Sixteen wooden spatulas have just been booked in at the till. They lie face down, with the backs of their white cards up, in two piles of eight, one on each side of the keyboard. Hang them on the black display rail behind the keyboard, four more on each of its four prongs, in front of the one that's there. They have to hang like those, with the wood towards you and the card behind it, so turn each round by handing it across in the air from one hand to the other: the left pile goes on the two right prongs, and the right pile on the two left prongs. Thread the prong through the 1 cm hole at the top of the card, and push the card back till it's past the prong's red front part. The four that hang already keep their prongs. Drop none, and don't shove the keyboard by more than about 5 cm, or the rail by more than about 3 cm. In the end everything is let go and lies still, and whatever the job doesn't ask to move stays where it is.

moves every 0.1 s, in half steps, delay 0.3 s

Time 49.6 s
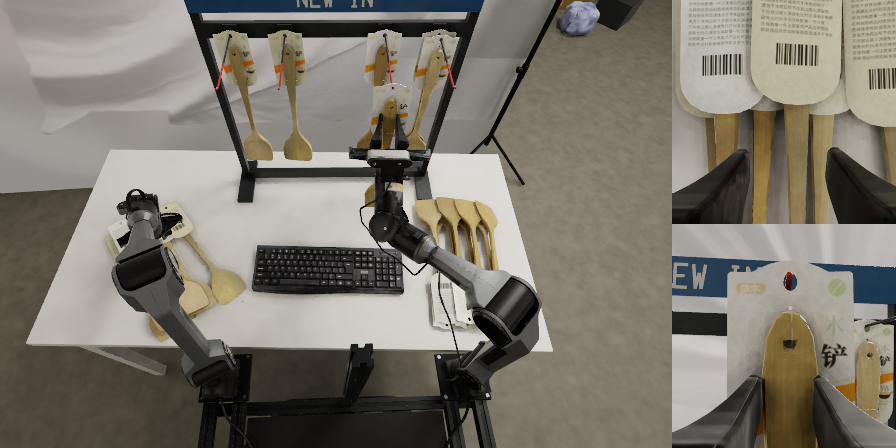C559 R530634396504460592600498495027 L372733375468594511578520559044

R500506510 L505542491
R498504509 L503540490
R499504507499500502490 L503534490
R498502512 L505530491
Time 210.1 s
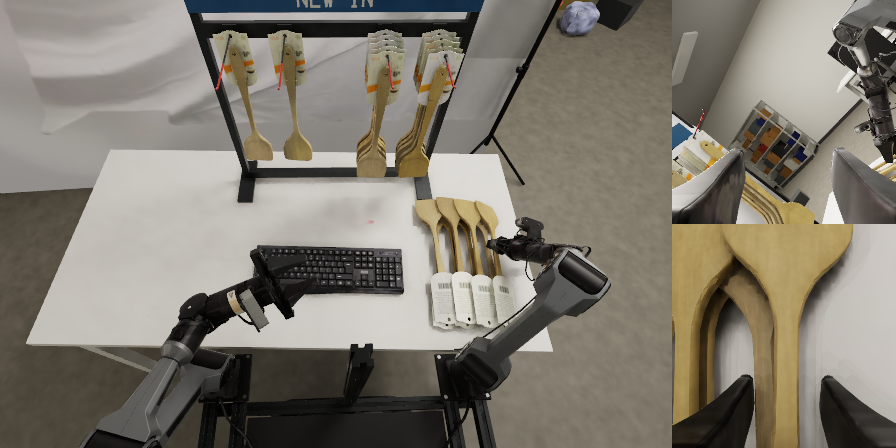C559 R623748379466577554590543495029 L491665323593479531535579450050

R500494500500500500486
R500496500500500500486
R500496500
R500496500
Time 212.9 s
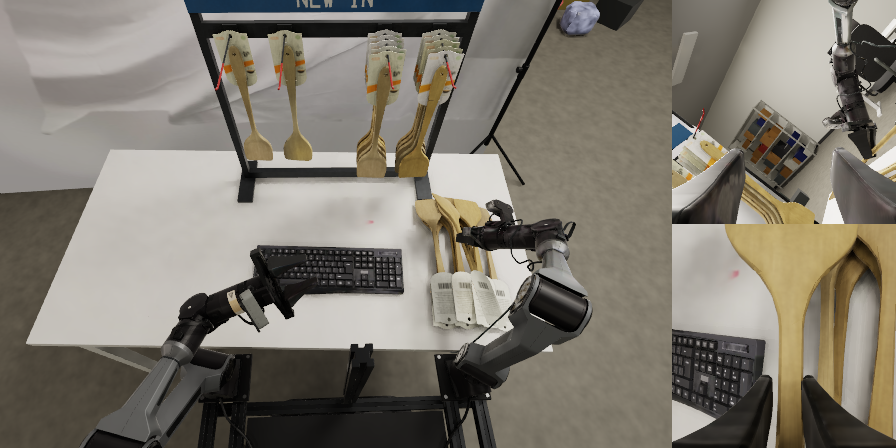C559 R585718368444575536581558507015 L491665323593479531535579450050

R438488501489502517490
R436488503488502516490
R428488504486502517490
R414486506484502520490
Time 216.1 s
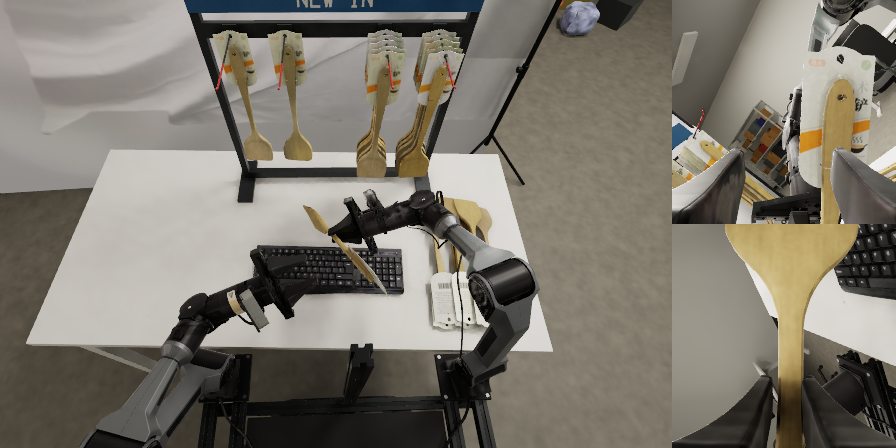C559 R498696358410542491542581459015 L491665323593479531535579450050

R460492509488504506490
R466494511489504504490
R472496513492506504490
R475498516493506502490
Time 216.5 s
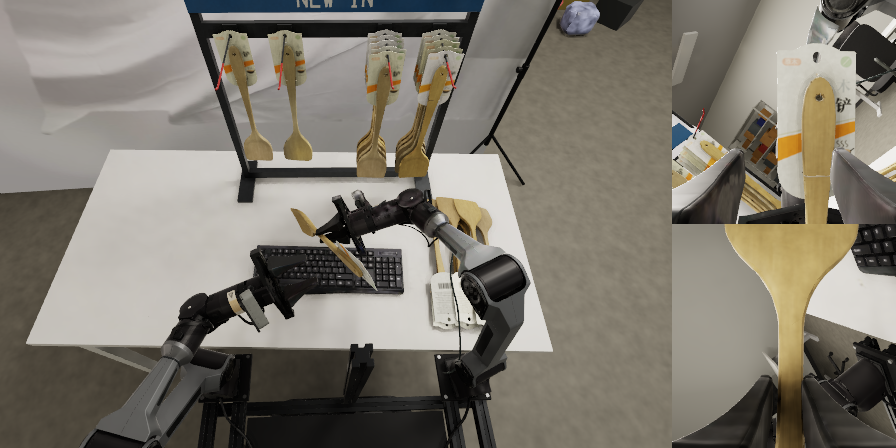C559 R491694357408538487540579454015 L491665323593479531535579450050

R476498514493506502490
R476498514495506503490
R476500514495504503490
R482500516495504503490
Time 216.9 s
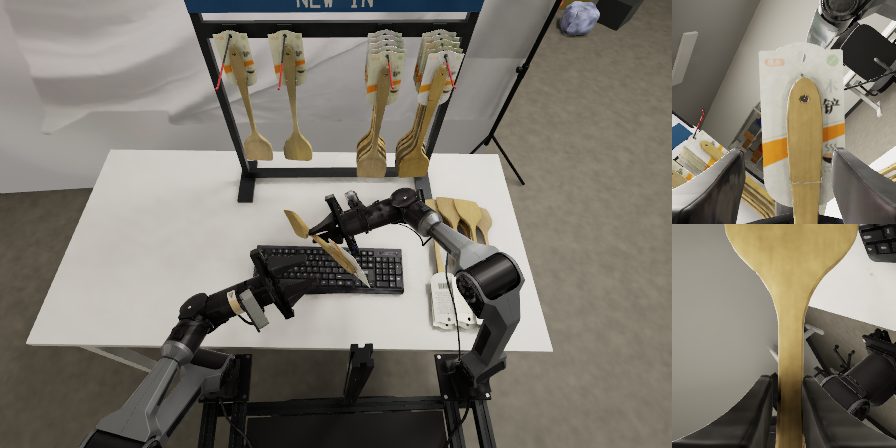C559 R487693356408536485539578451015 L491665323593479531535579450050

R488502516496506502490
R492502514497506500490
R492502514
R493502515
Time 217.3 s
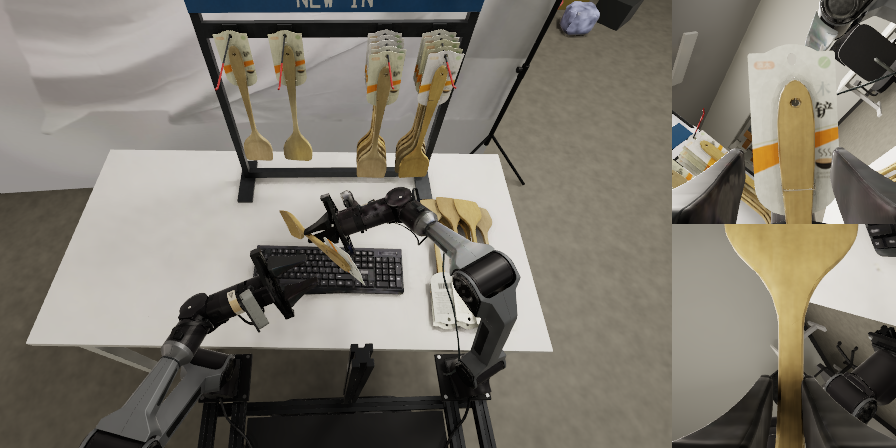C559 R485692356408535484538577449015 L491665323593479531535579450050

R493502515
R496502512
R497502508
R499500504
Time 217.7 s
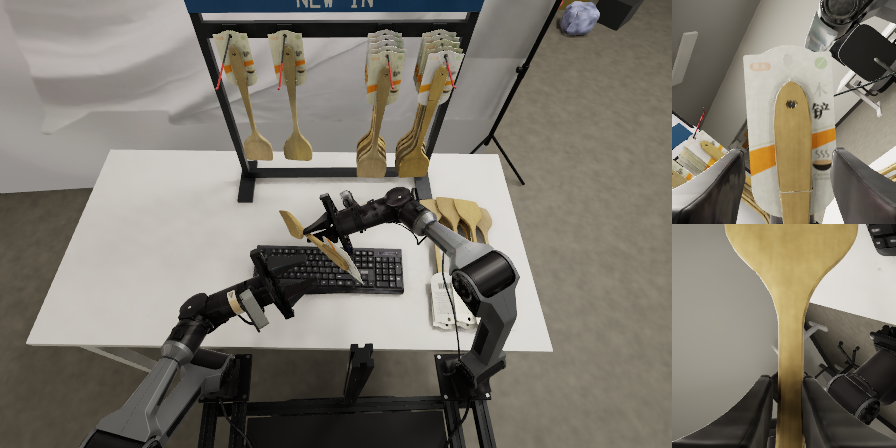C559 R484692357408535485538577448015 L491665323593479531535579450050

hold
hold
hold
L522496505503502490500
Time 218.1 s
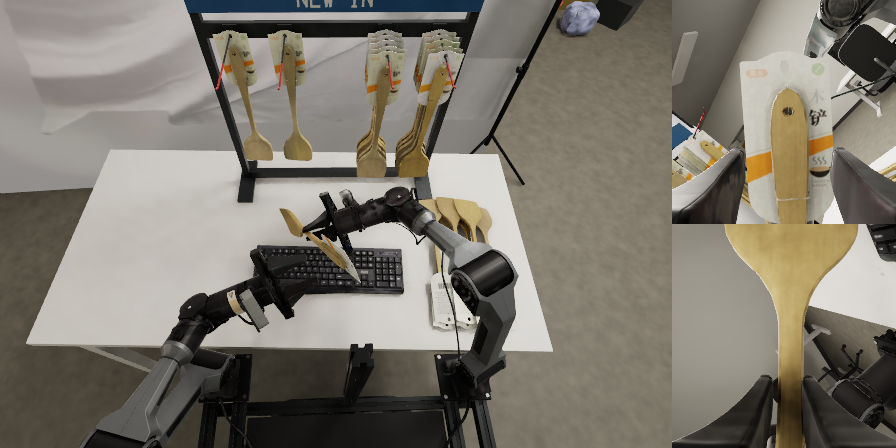C559 R484693358407535486537577448015 L491665323593479531535579450050

L539492508505504481500
L534496512507500482500
L526500518502498488500
L523502519501498493500
L524500514
L520492511
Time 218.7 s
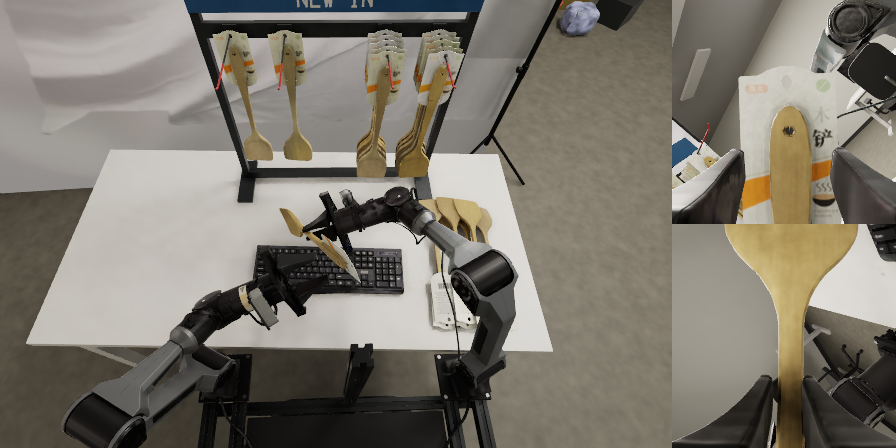C559 R484692358407535486537577448015 L496663324592471527540577451050

L517488508504500495500
L513490506
L513492506
L512492507
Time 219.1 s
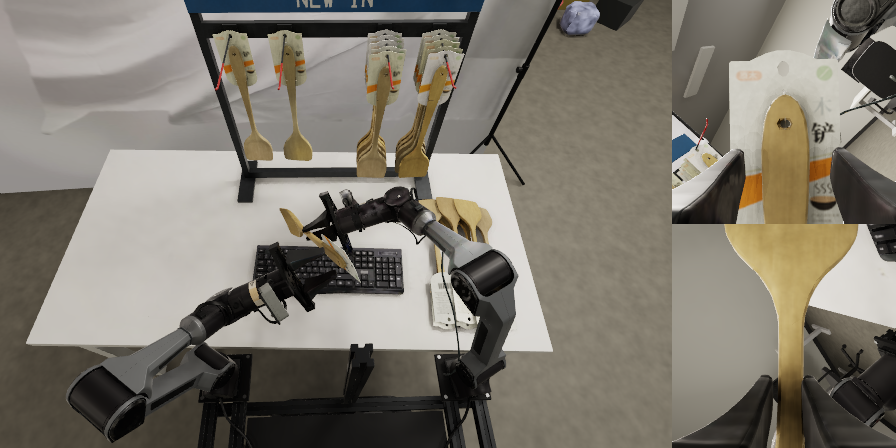C559 R484692358407535486537577448015 L500664327591470528541577450050

L514492508
L508494506
L503496502
hold
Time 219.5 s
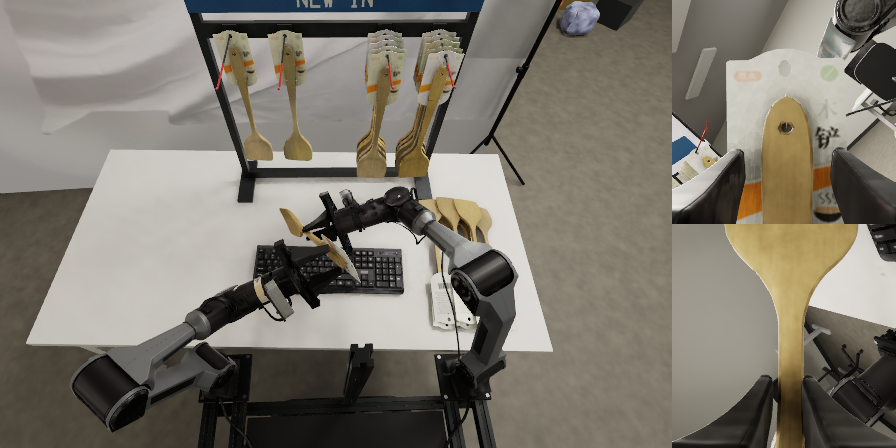C559 R484692358407535486537577448015 L502664328591469528541576451050

L501496498
L501496498
hold
L500498500501500498460
L500498500501502498460
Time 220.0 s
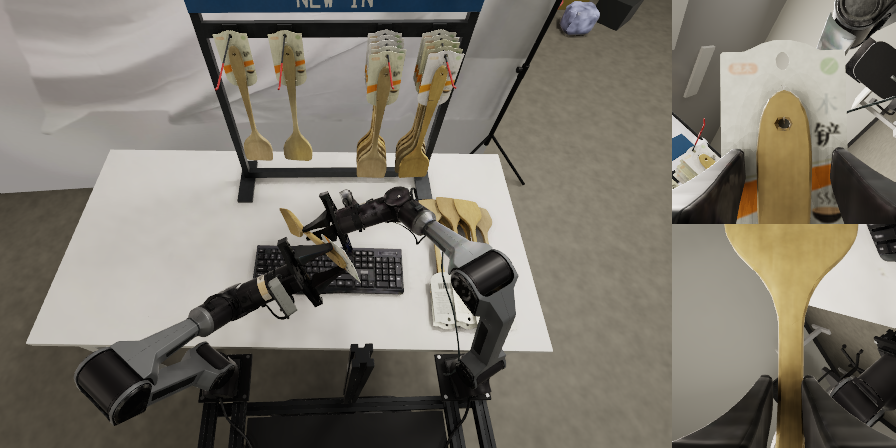C559 R484692358407535486537577448015 L503664329591469528541576450050

L498498499501502498465
L498498499501502498473
L500498497498502499473
L500498497498502499473
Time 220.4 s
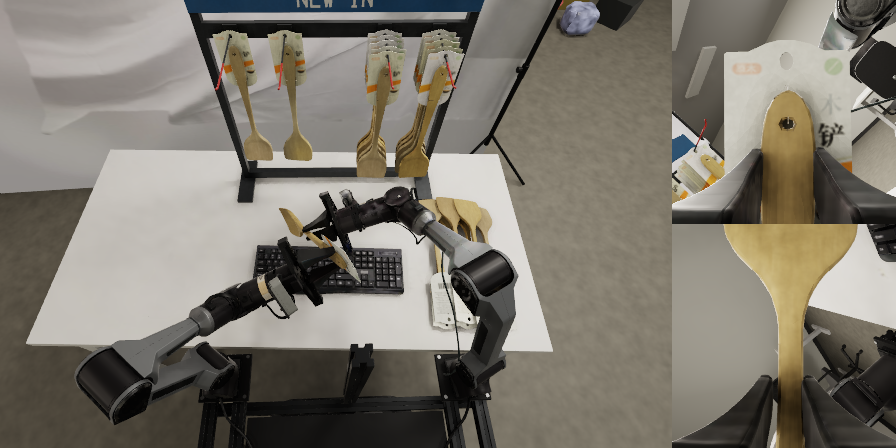C559 R484693358407535486537577448015 L503664329591469528542576451028

hold
hold
hold
hold
R498500499502500501540
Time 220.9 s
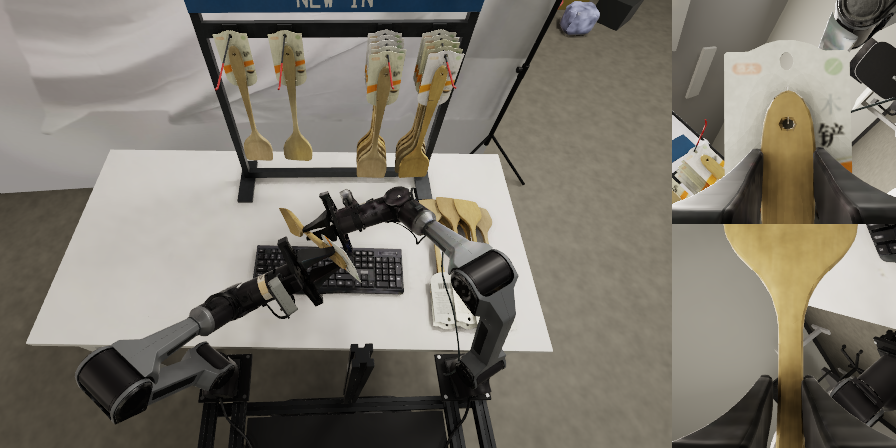C559 R484693358407535486537577448015 L503664329591469528542576451028

R500500500502500501540
R500500500502500501540
R500504500501498498540
R501504498501498498540
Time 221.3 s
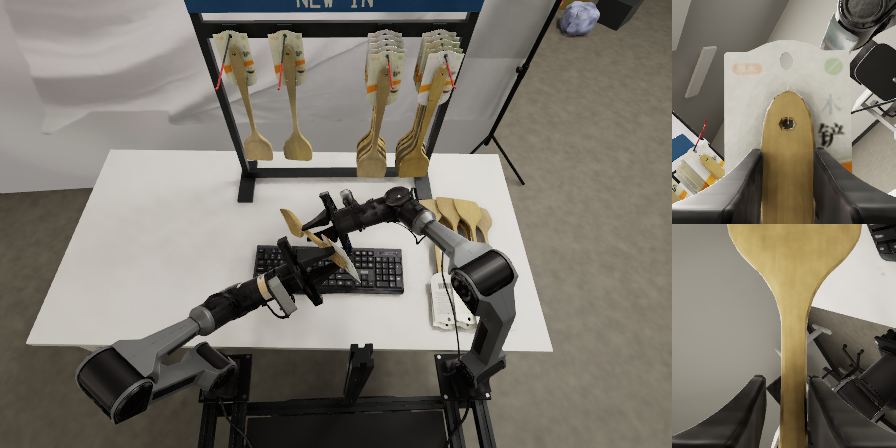C559 R484692358407535486536577447032 L503664329591469528542575449028

R501504498500498500529
R501506498500498500512
R501504498
R500504497
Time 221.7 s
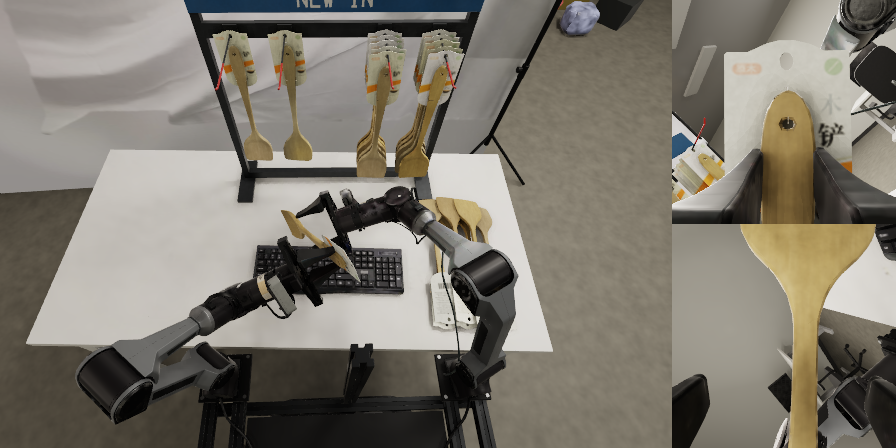C559 R484692358407534487536577447092 L503664329591468528542575448028

R500504497
hold
R510504503501500498500
R518504507502500497500
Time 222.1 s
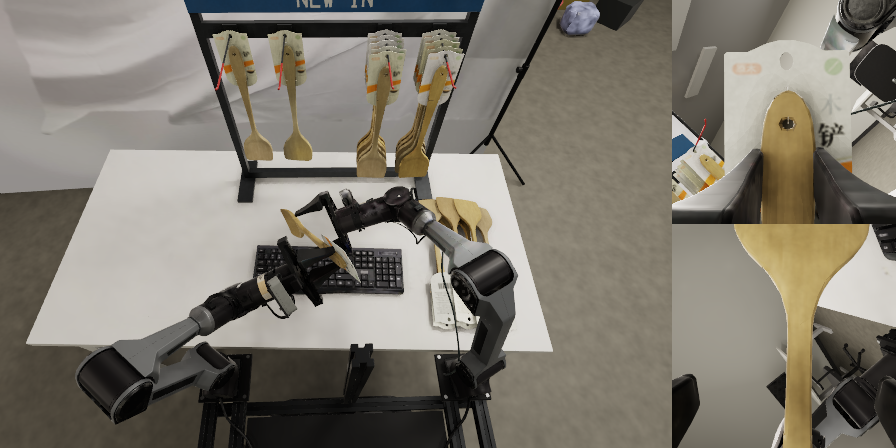C559 R484692358407534486536577448099 L503664329591468528542575449028

R544512502510500487500 L482490513497492495490
R571520498516500480500 L465480528493484489490
R583522495520500475500 L453474537491480485490
R588520489521498473500 L449470551487474482490
R588520486522498472500 L447468560483472479490
R582520484521498473500 L451468561482474481490
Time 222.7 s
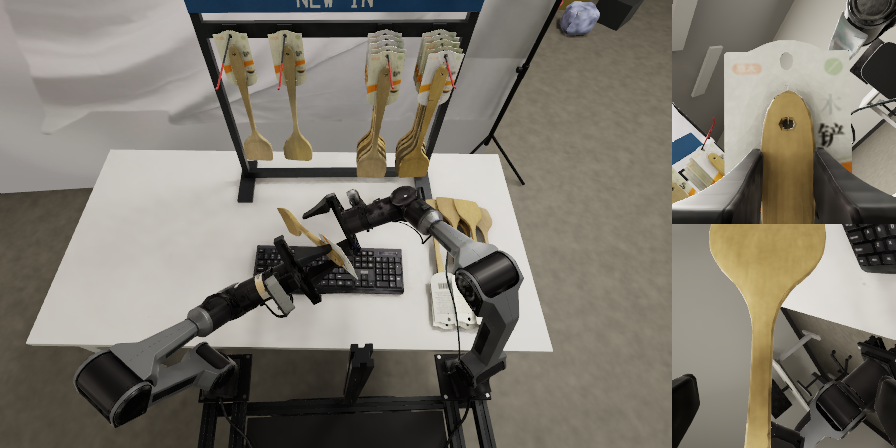C559 R490695358410541487542577451099 L501662331589466531545574451028

R583522482522498472500 L450466563482474478490
R586522482522498472500 L450460563483474476490
R582520484521498473500 L450460560485474478490
R584520485521498471500 L449458561486474476490
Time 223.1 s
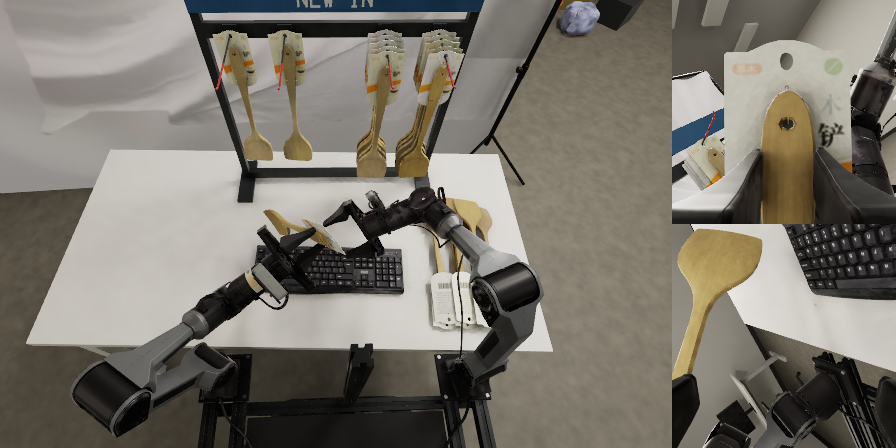C559 R504698356417555491554575461099 L494658339580461545558566453028

R588520483521498471500 L447458563486474476490
R585520483520498472500 L449460561487474477490
R588518483521500471500 L449462564485474478490
R589518484521500471500 L448464566483472479490
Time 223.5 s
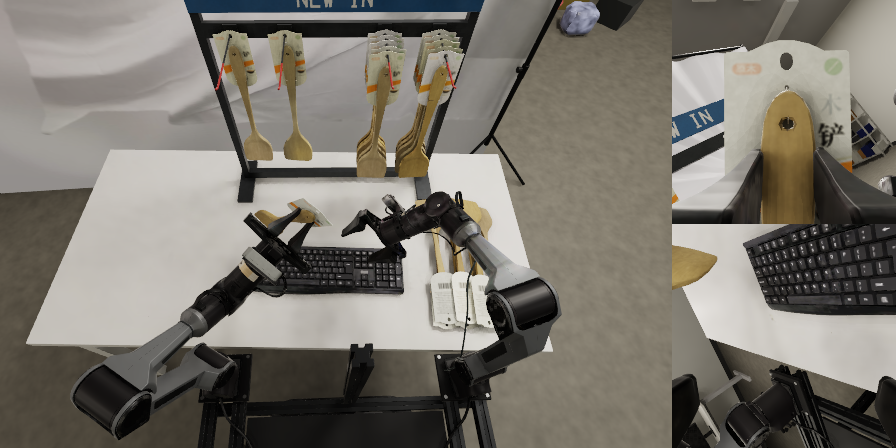C559 R517702353426568496565569470099 L487652348569457558571556457028

R587514487520500472500 L451468565485474480490
R588514489521500471500 L448470569483474479490
R592512487521500468500 L445470569483474479490
R588512486519500469500 L446472564483474479490
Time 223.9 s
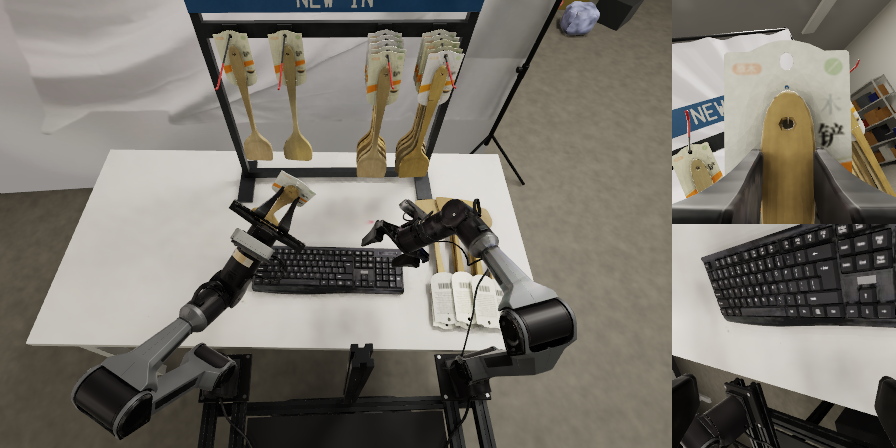C559 R529704351436577501575562476099 L481646356556453568581545464028

R590510487519500469500 L442474564483474479490
R592508487519500469500 L438476565485474478490
R588506489518500471500 L440478562486476479490
R590504487518500468500 L437480560485476478490
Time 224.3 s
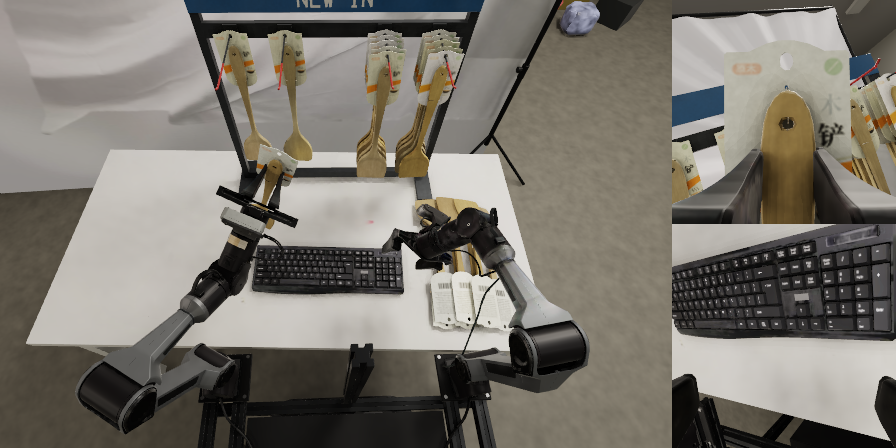C559 R544707348451587510585550483099 L472640367539454580591532474028

R591502485518500468500 L433482559484476475490
R585500486516500470500 L434484555486478476490
R588498483518498468500 L434488555486480476490
R591496483517498465500 L432490556487480477490
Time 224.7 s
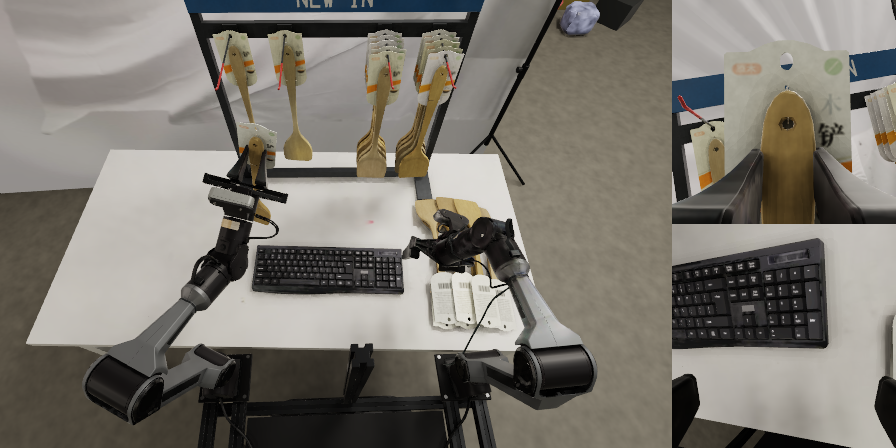C559 R558707346465592518592538488099 L462636376522456587597520485028

R585496483515498468500 L439492551489482478490
R586494482515498466500 L455496544492488484490
R583492479513498467500 L471500533495492491490
R577490480515500468500 L482502529497496495490
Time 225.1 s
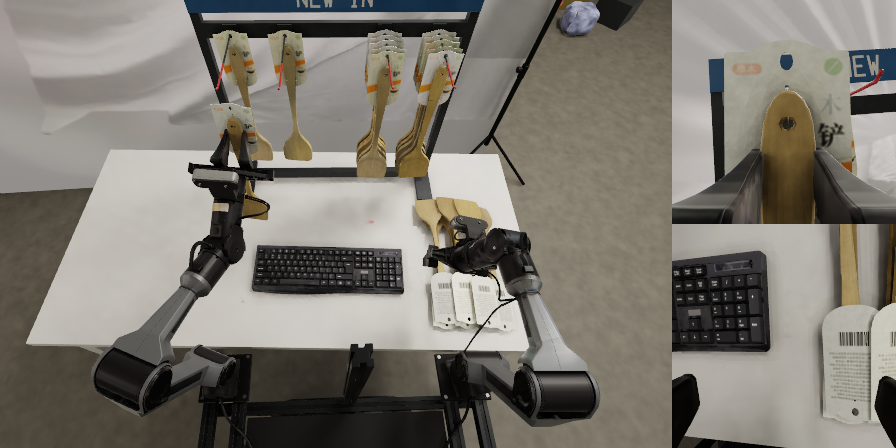C559 R571707343480595525597523492099 L452633385506460591600507496028

R557492486510500477500 L489502520
R547490489509500482500 L490500515
R543490491509500482500 L493500512
R540490491509500482500 L494498513498498496490
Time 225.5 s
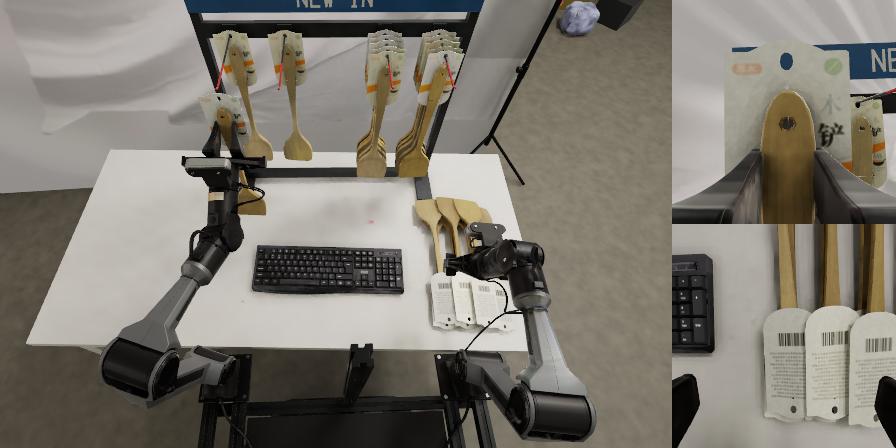C559 R583706340495595530600507494099 L447633390500462592600503502028

R536490490510502485500 L496498512
R531490494507502488500 L497498510
R527490496509502489500 L497500508
R525492497509500489500 L497500508
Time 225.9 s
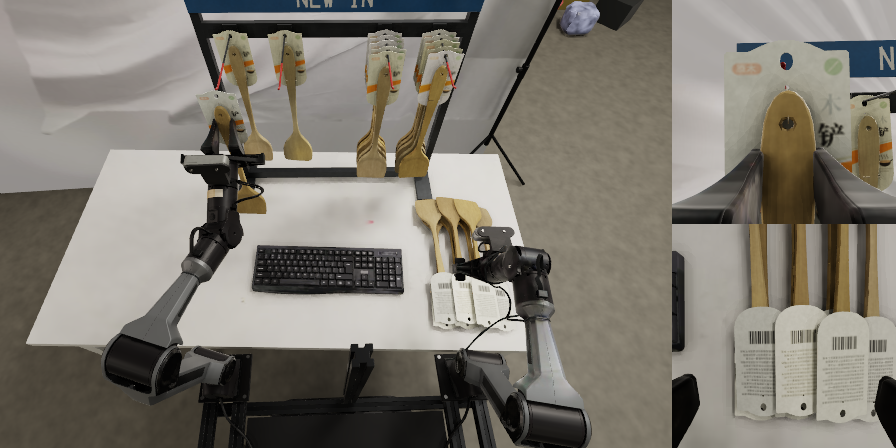C559 R589705338502594533600499495099 L446633392498462593600501502028

R525492497509500489500 L497500508
R524492499507502491500 L495500509
R520492501507502491500 L497500508
R515494504508502493500 L498500506
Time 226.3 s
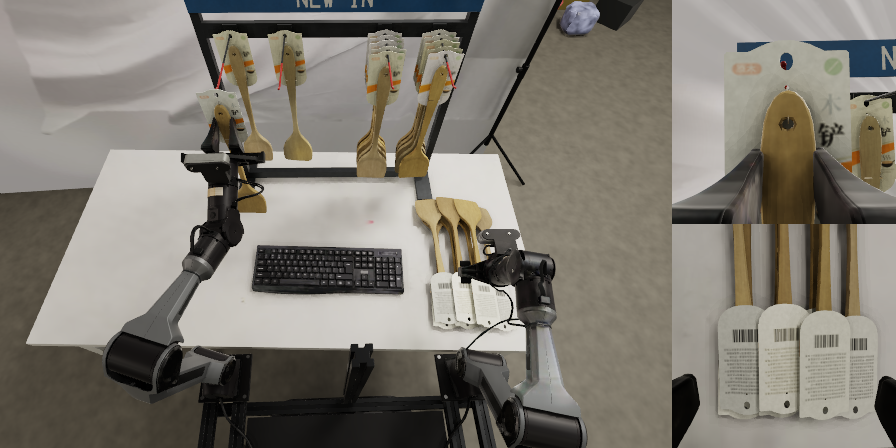C559 R592704337507594534600495495099 L446633392498463593600501503028

R512494504507502495500 L498500506
R509494505507502495500 L499498504
R508494506508502496500 L499498504
R508494506508502496500
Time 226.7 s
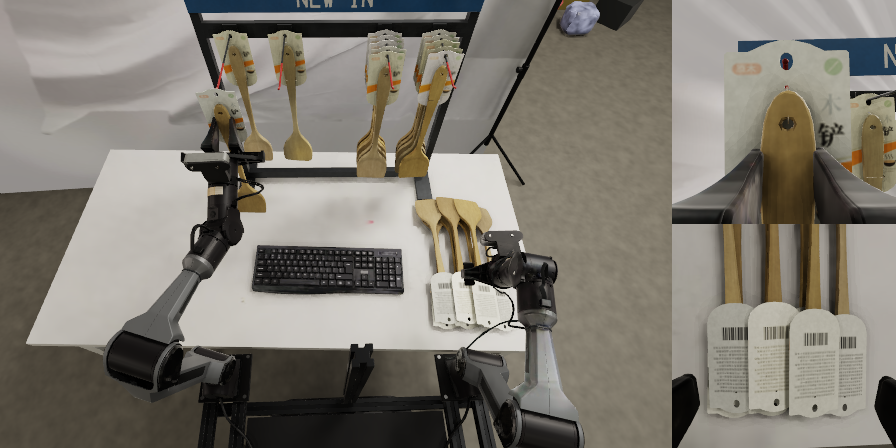C559 R594704336509593535600492495099 L446634393498463593600501503027

R505496507505500497500
R505498504
hold
hold
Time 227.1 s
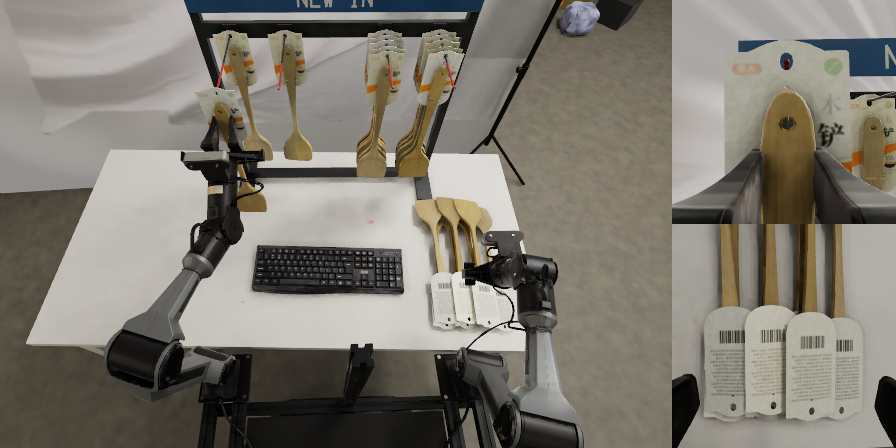C559 R594703336510593536599491495099 L445633393498463593600501503027

hold
hold
R508510525503500505460 L500500503
R517522552508498512460 L501500506
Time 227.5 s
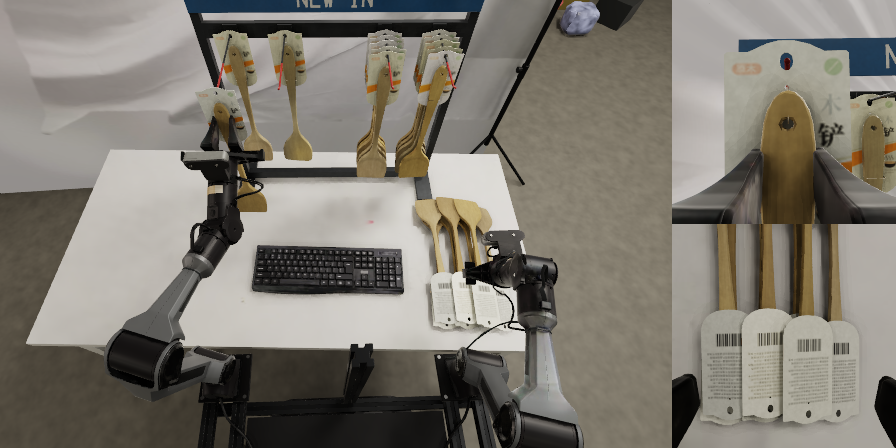C559 R595703337511592537599490495099 L445633394497463593600500503027

R521528570510496516460 L499500507
R518536581511494519477 L501498506500498503490
R519538582508496519490 L501498506
R519536579509496517500 L499500504
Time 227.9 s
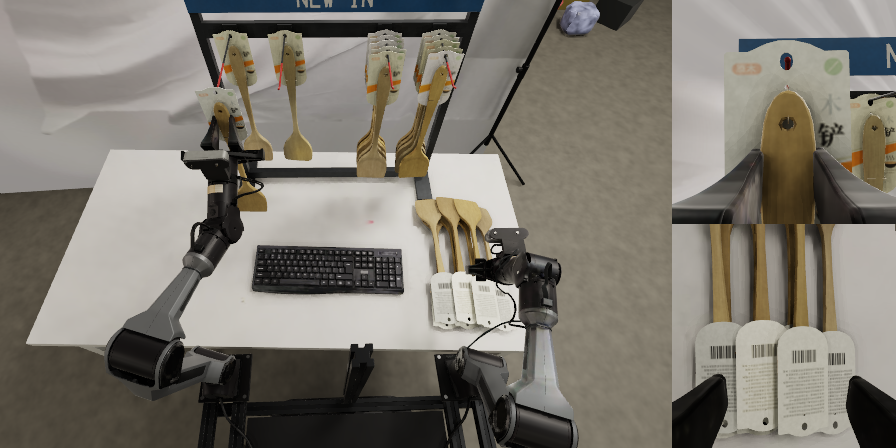C559 R597703339511591540599491494067 L445633394497463593600500503027

R518538581511496519500 L499500504
R520534585512496517500 L499500504
R521532583513496516500
R521538580513498516500 L500500503
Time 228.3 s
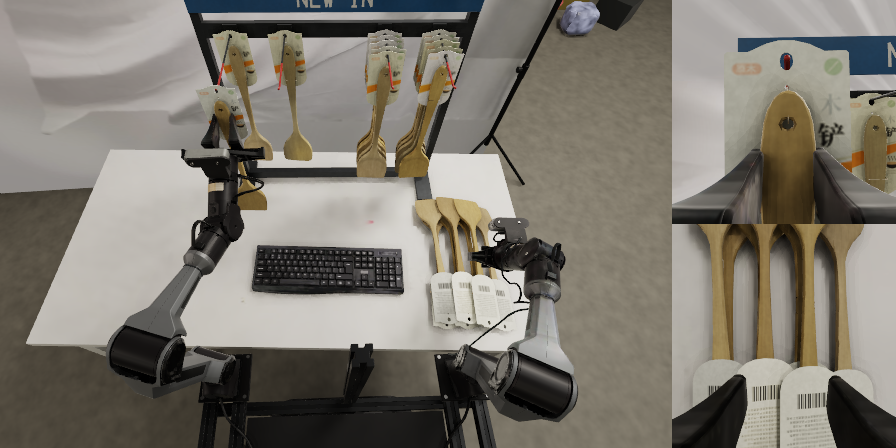C559 R601712352500590543600502496044 L445634395497463593600501503027

R519544579513498516500 L499500504
R519546576512498514500 L501500506
R516554569510498513500 L499502507
R513560564510498513500 L501502506500498500490
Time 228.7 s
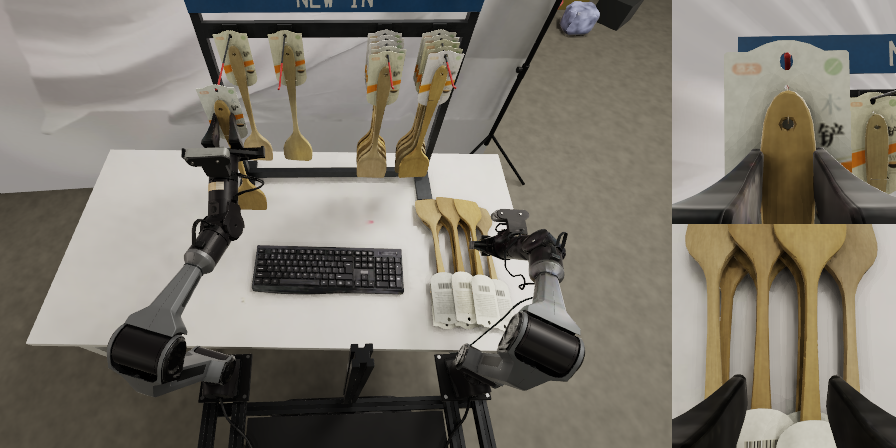C559 R604717363492587548599510498044 L445634396497463593600501503027

R511564557510498510500 L501502506
R506560543508498509500 L499500507
R502552530506500505500 L497500508
R499546520 L498500506500498500490
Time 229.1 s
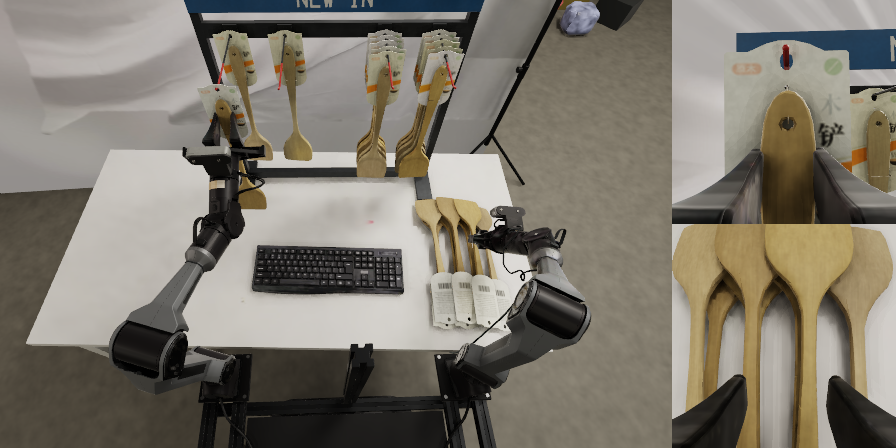C559 R606729374484584552598519500044 L445634397497464593600501504027

R496542512 L498500503
R494538508 L496498502
R492528504 L496498502
R490524503 L496498505
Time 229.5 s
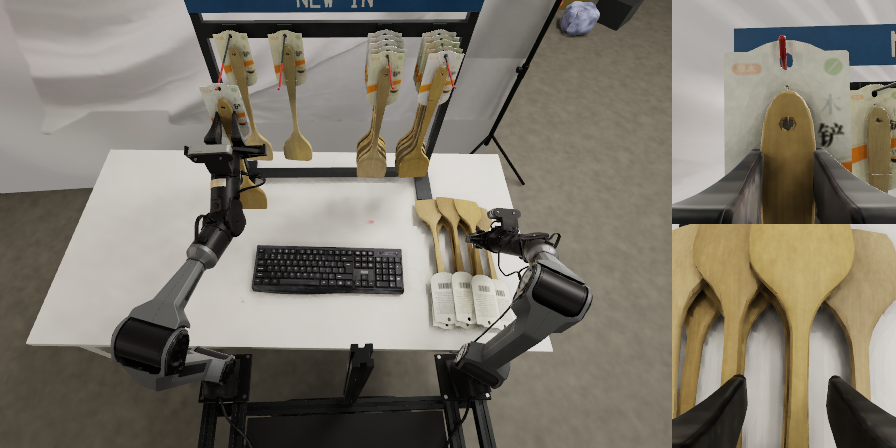C559 R607736378483582555598520501044 L446635398497465593600502504027

R488522503 L497498508
R488524503 L497498510
R488526503 L497498510
R489526501 L500498510
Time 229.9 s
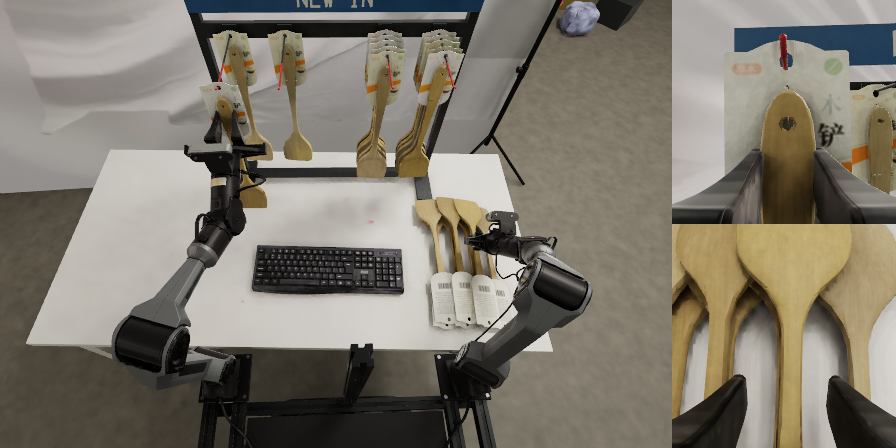C559 R608740379484582556598520500044 L446635399497465593600502504027

R489520501 L499498507
R489514501
R489510501
R489508501
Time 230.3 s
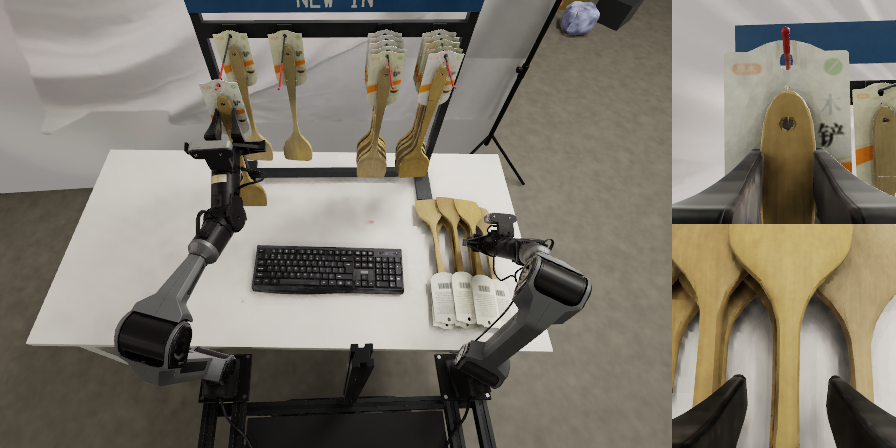C559 R608743379484582556598519500044 L445635401496465593600501505027

R489508501
R489510501
R490508500
R493504499
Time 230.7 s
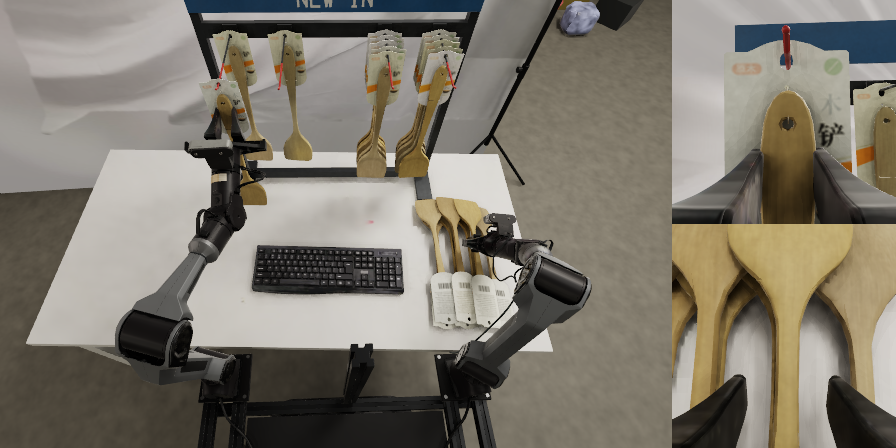C559 R608743379484582556598519500044 L445635401496465593600502505027

R496500499
hold
hold
R500500500500498503460 L500498528
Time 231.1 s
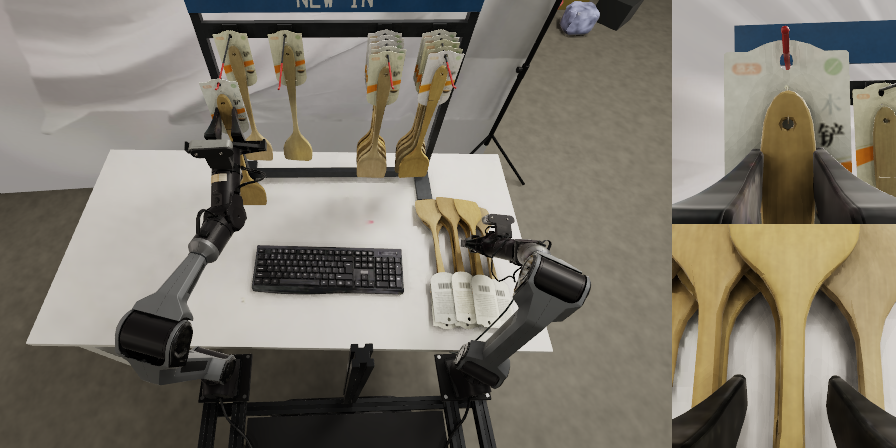C559 R607744379483582555598520500044 L445635401496464593600502505027

R500500500500498503460 L500498558
R503500500502498501471 L499500568
R504498501500500500486 L501504575498504499490
R506498502500500500486 L502504581
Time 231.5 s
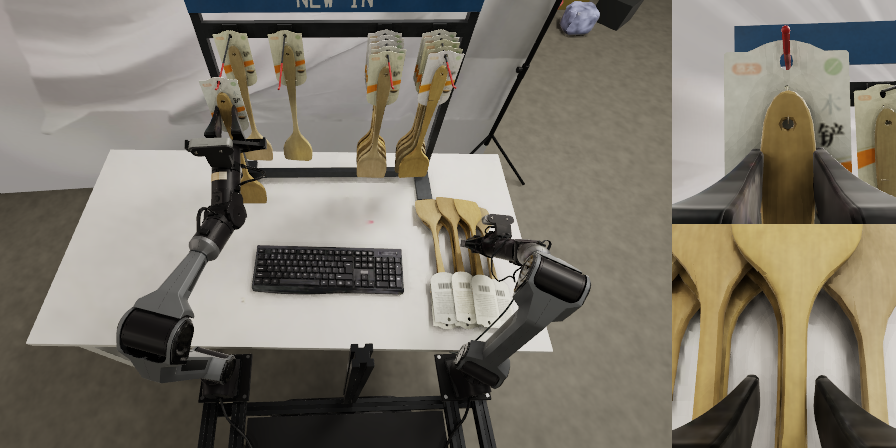C559 R607745379482582555598521500022 L445634404496464593600502505027

R506500502500500500486 L503502574
R505498504 L501502575500504500490
R505498504 L502500578
R506498502 L501500572
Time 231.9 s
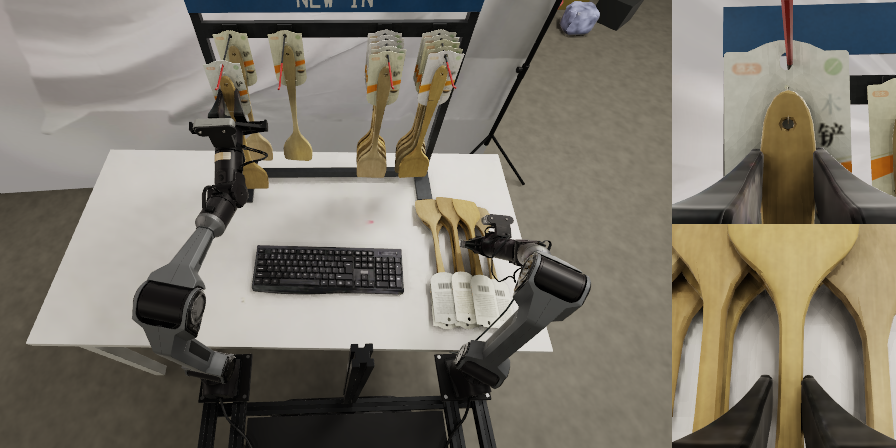C559 R606745379482582555598521501015 L445635415497464593600501504027

R498476499502496501490 L500502571500502500490
R492454497503492502490 L501502572
R477434484501486506490 L501500550500502500523
R466418475499482507490 L500504526498502499523
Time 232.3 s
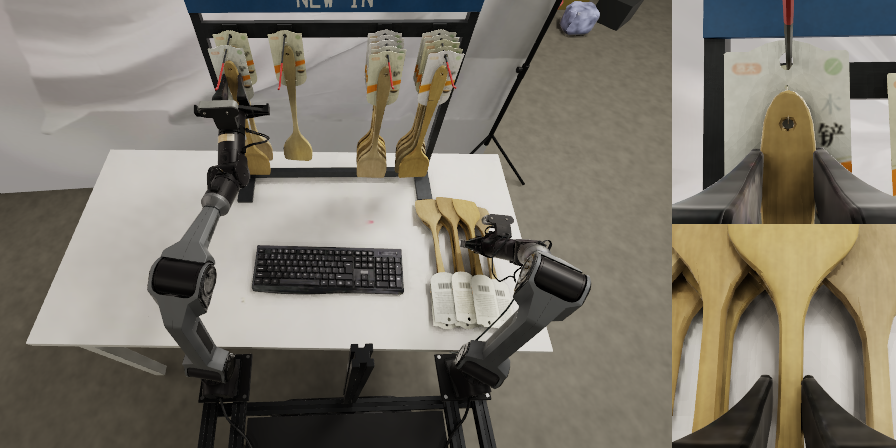C559 R606745379481582555598522501015 L445635430498464593600501502027

R466426475499482507490 L501502508498502499519
R457434471495482509490 L500504503
R448438469491484511490 L502508504
R450444470490486513490 L502510504
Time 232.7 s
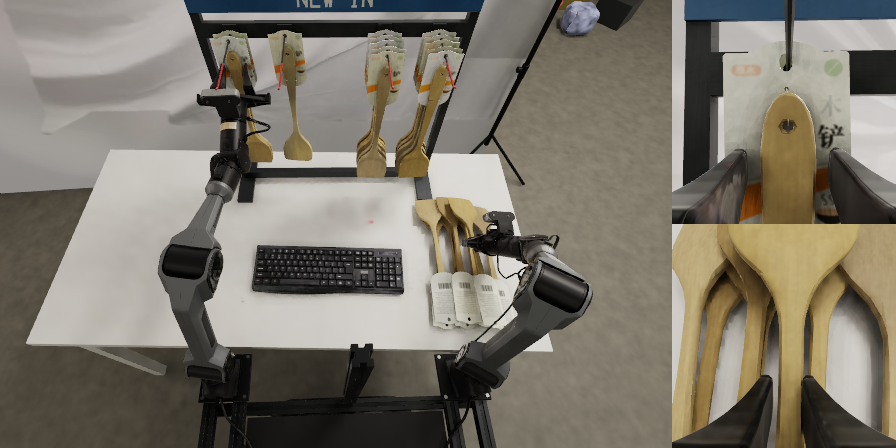C559 R602737376473582551596526509015 L445635437499463593600501502048

R439448474488488516490 L501512486
R429450480486490517490 L502510466
R431456484488492516490 L501508457
R432460489489494517490 L503494436503500502500
